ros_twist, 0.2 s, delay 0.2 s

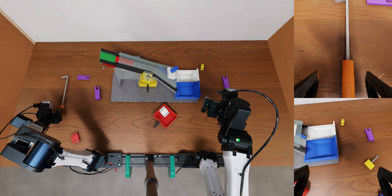R 259 -295 237, 75 -13 -65, -18 -98 0, 96. L 267 532 50, 75 1 -66, 0 -100 -2, 64. Camera 49 9 891, 32 1 -95, 0 -100 -1

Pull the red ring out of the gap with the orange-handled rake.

right_twist: {linear: {x: 0.000, y: 0.000, z: 0.000}, angular: {x: 0.00, y: 0.00, z: 0.00}}
right_gripper: {position: 0.096}
left_twist: {linear: {x: 0.012, y: 0.000, z: -0.031}, angular: {x: 0.00, y: -0.02, z: 0.00}}
left_gripper: {position: 0.065}
